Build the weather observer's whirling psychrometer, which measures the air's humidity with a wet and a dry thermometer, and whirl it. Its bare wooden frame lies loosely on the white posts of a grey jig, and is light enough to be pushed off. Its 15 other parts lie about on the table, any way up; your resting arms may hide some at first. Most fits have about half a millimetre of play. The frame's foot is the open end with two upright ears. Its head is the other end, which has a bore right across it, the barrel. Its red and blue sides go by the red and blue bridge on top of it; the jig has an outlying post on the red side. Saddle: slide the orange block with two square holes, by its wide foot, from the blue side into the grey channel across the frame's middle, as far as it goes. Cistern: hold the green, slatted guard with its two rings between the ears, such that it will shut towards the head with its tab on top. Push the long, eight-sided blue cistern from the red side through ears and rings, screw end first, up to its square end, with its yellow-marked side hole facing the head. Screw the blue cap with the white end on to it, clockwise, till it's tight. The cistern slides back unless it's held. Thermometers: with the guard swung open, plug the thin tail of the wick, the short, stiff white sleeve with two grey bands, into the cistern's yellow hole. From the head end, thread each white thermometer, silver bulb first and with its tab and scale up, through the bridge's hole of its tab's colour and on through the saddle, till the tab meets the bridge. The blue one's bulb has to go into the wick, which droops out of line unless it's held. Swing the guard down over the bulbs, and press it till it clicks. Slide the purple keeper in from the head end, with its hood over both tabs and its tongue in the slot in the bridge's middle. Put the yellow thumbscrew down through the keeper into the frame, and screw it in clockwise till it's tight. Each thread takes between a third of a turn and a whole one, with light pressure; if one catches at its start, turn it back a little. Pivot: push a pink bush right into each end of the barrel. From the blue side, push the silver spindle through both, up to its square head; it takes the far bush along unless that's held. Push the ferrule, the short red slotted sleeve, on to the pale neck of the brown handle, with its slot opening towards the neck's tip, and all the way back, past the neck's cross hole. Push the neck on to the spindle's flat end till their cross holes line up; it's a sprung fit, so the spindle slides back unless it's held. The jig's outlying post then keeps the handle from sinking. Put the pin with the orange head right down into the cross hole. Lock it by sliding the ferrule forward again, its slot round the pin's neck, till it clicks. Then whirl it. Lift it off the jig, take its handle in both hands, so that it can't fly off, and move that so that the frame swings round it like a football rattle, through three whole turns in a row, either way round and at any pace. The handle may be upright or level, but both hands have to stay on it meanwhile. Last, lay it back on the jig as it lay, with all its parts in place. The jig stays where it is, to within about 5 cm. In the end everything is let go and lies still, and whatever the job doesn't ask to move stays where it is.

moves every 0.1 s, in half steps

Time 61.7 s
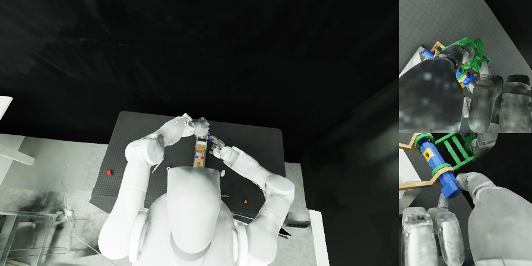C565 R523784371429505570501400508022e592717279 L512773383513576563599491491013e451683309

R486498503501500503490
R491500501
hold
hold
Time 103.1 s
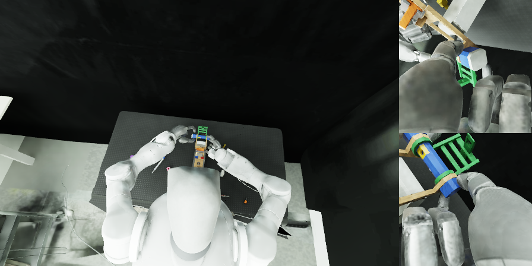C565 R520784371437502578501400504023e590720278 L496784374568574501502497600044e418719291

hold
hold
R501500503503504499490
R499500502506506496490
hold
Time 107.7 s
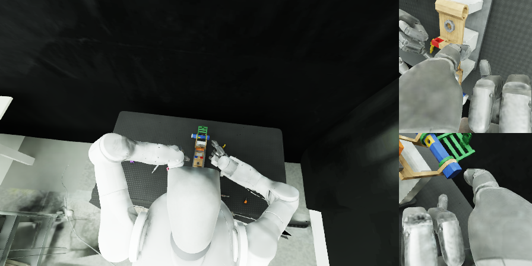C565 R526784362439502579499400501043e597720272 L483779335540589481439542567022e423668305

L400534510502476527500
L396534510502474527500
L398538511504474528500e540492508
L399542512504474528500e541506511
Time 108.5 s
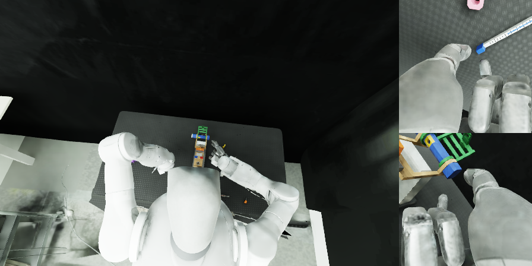C565 R526784362439502579499400501043e597720272 L450793338516598492413518546022e432669308

Le516494503
hold
hold
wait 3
L496516514
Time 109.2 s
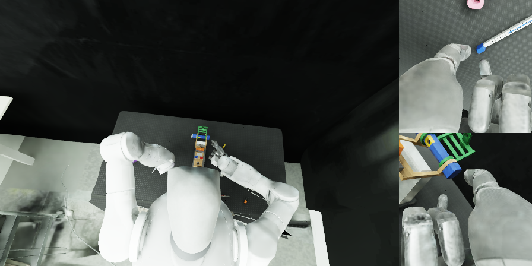C565 R526784362439502579499400501043e597720272 L450793339516598492413518546022e434669308

L491530527
L488540529499498502500
L487546531e538538507
L494542519e545532506
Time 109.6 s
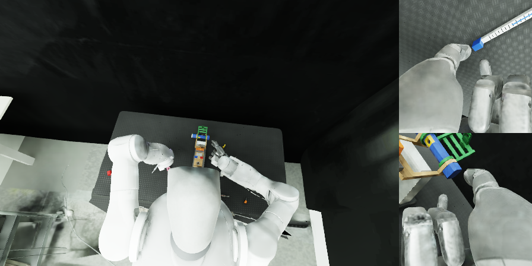C565 R526784362439502579499400501043e597720272 L448802345516598492412517545022e438677309

L502534512
L501528503
L501524498
L503518499e524512499
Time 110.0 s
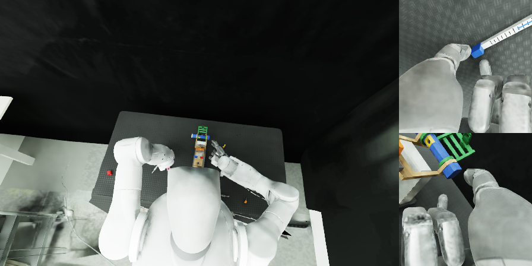C565 R526784362439502579499400501043e597720272 L448808346515598492412517545022e441682309

L503514499e528508501
L504510500
L501510498
L500506500
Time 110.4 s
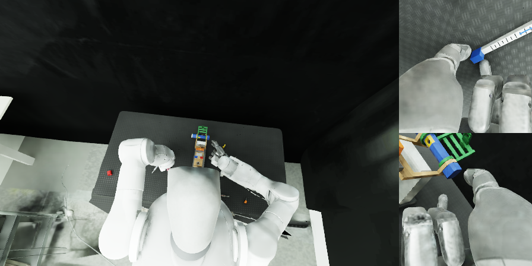C565 R526784362439502579499400501043e597720272 L448810346515598492412517545022e444683309

hold
hold
hold
L502502501498500499491
L501504503498500499491
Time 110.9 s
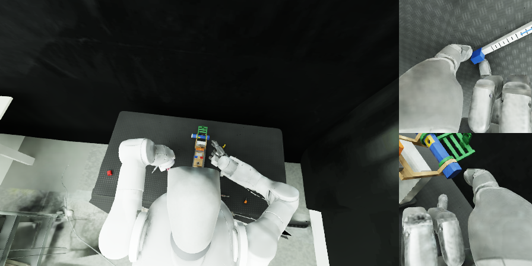C565 R526784362439502579499400501043e597720272 L448810346516598491413518545016e444684309

L501506503
L500504500
L500504500
L501504503e513502499
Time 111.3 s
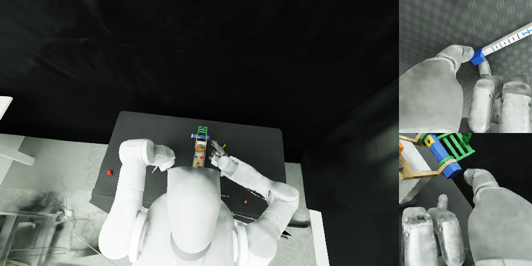C565 R526784362439502579499400501043e597720272 L448811346516598491412518545014e444684309

L500502500500500500486e513500499
L502500501500502500486
hold
hold
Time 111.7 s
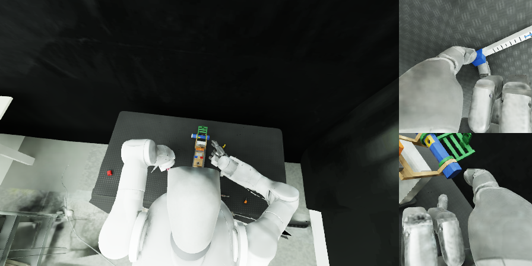C565 R526784362439502579499400501043e597720272 L448811346516598491413518545007e446684309

hold
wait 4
R498484499502492494476 L500478500
R496468500507484490476 L500454500
R493456501513470479491 L513450490503520499496
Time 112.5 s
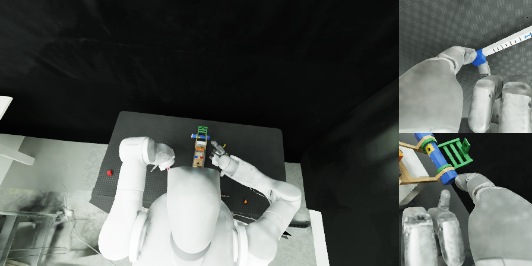C565 R525780361432503573493400497019e598716273 L449805346516598491414518548007e446679309

R489454500518460473500 L525456478504542500496
R488452502522452468500 L536468467504556500496
R485456500524446464500 L542474463505564498496
R484460502524444464500 L542478461505566498496e506474496
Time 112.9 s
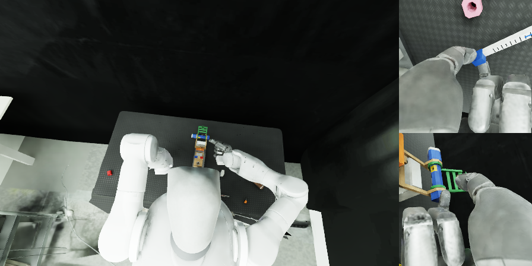C565 R521771361411513544474407474019e600705277 L457799338512599488443517580007e450670308

R484464502524444464500 L542480461507566499496e502478496
R482470501526442463500 L541480461505566498496
R483474499526442463500 L543480460505566498496
R481480499524442463500 L543480460505566498496
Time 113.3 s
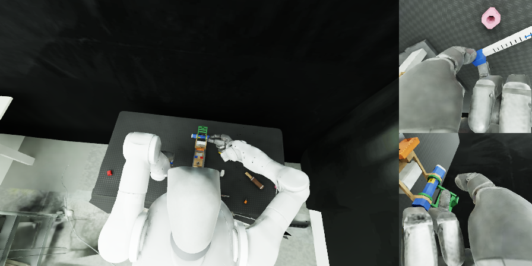C565 R518766360406534507468423444019e597695282 L466795330507599487489513598007e454666307

R480484500525442461500 L543480460505568498496e510484496
R480488500527442462500 L542480461505568498496e504484495
R480492500526442463500 L540478463505564498496
R478498500524442463500 L543480460505566498496
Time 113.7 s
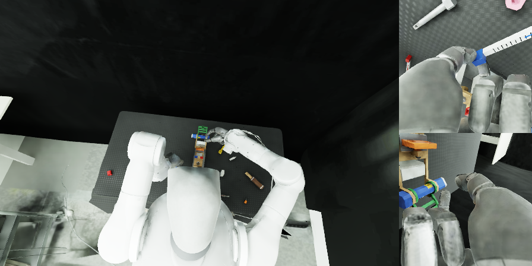C565 R514764360424561478479445419019e589687289 L475790321502599489539510592007e459663306

R479502498525440461500 L545480460505566498496e531486489
R479506498524440463500 L545480460505566498496e509484493
R478510500524442463500 L542480463505564498496
R477516497526442463500 L542480461505566498496
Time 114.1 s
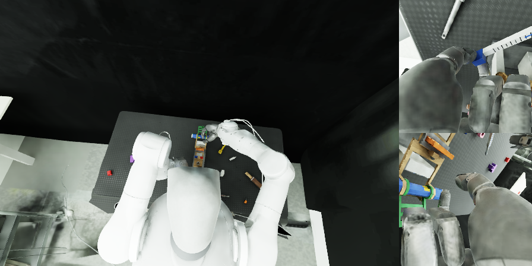C565 R511767359458584465506464407019e576681295 L484786312498600492579506561007e464659303

R477520497526442463500 L542480461505566498496e493482495
R479528498524442463500 L542480463507566499496e491482496
R479536498524442463500 L543480464505566498496
R482542497519454471500 L538488472503554497496
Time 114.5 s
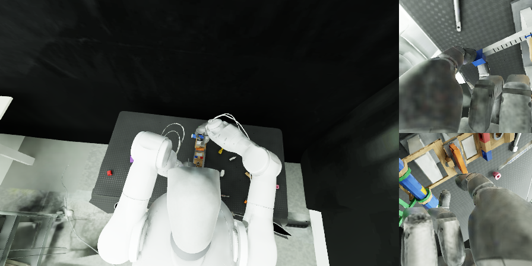C565 R507773359497596472537475410019e563679299 L493782304497600497599503517007e464657302

R484544497513468479500 L530496480503544497496e492502503
R492526499507484490500e488522503 L517510496503522499496e473514512
R494506498e509516499 L504520510
L500512506
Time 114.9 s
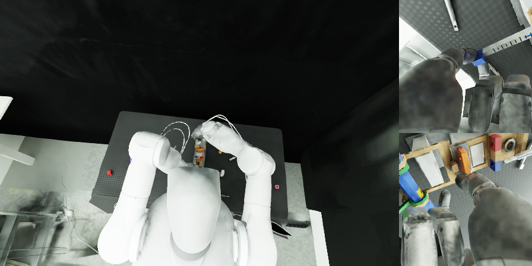C565 R505778359506597477545477414019e559682300 L496784304498600499600502503007e462659304

Le487504505
Le488502503
hold
hold
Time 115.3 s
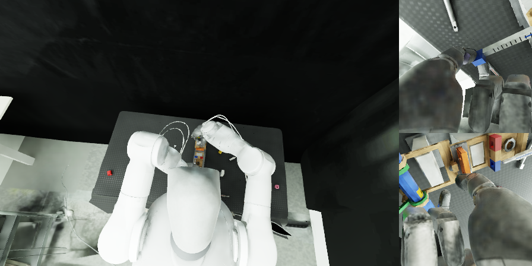C565 R505778359506597477545477414019e560682300 L496785304498600499600502503007e460659304

hold
L504500502498502499496
L506500502494500498496
L505500504e470508509
Le473504508
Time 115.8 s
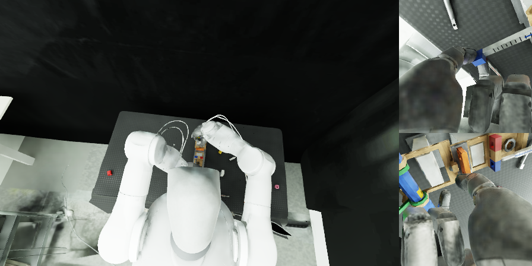C565 R506778359506597477545477414019e560682300 L497785304498600497600502502007e458660305

hold
hold
hold
L498498504
L501498507503500499496
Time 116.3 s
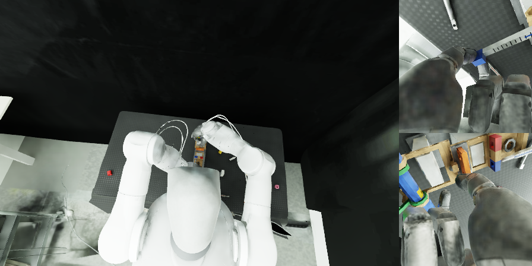C565 R506778359506597477545477414019e560682300 L497784304499600497600501502007e456660306

L502500505e476504505
Le476504505
hold
hold
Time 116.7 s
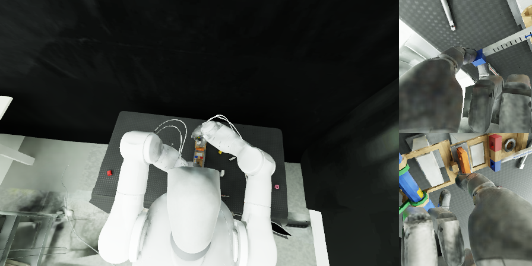C565 R506778359506597477545477414019e560682300 L497784305499600498600501503007e453661306

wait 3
L500500506
L500500511
L502500512e462512508
L502500512e450516509
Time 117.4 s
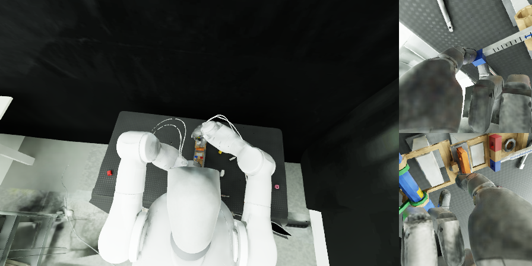C565 R506778359506597477545477414019e560682300 L498784307499600498600501502007e450662307

L499500508
hold
hold
hold
L500500504
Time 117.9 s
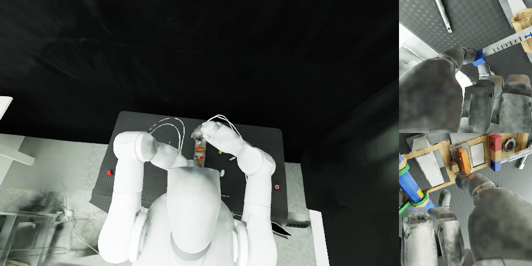C565 R506778359506597477545477414019e560682300 L498784308499600498600501503007e447663307

L501500509
L502500512e477512503
L502500512e471514503
L499500513
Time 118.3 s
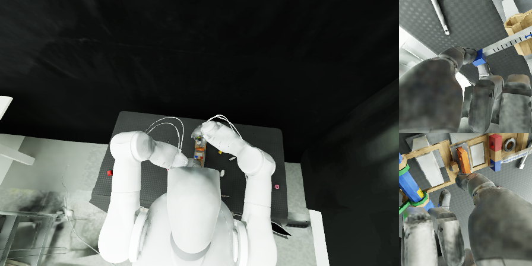C565 R506778359506597477545477414019e560682300 L498784310499600498600501502007e444665308

L502500512
L502500510
L502500510e484510502
L502500512e481512503
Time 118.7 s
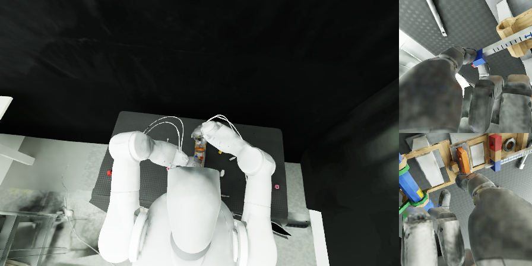C565 R506778359506597477545477414019e560682300 L498784312499600498600501502007e442666308

L501500513
L501500507
hold
hold
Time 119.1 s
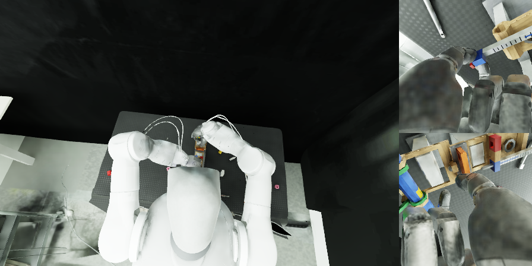C565 R506778359506597477545477414019e560682300 L498784314499600498600501503007e441667308

hold
L500500504
L502500512499502502496
L503500514
L502500512
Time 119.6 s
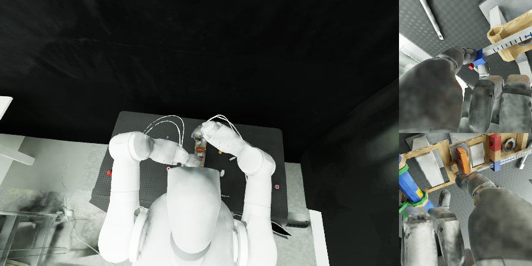C565 R506778359506597477545477414019e560682300 L498784316498600498600502502007e441667308

L502500512e488508502
L502498512e487510501
L500500506
L499500502
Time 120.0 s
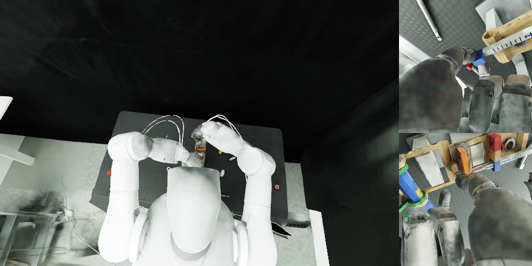C565 R506778359506597477545477414019e560682300 L499784318498600497600502502007e440669308

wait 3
L502500505
L502500510
L502500512
L502500510
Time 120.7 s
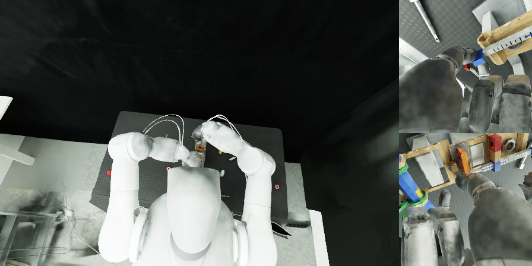C565 R506778359506597477545477414019e560682300 L499784320498600498600502502007e440669308

L502500510
L502500510
L502500505
Le491504501
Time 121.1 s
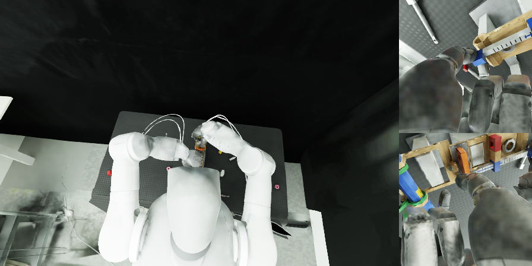C565 R506778359506597477545477414019e560682300 L499784321498600498600502502007e440670309

Le491504501
hold
hold
hold
L500500504
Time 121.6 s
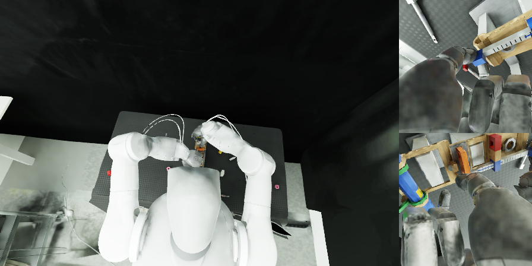C565 R506778359506597477545477414019e560682300 L499784321498600498600502502007e439670309

L501500507
L503500508
L503500508
L502500510
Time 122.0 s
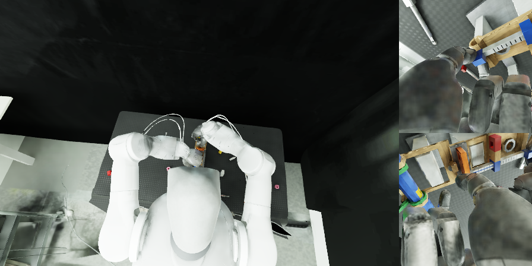C565 R506778359506597477545477414019e560682300 L499784323498600498600502502007e440671309

L502500510
L502500505
hold
hold
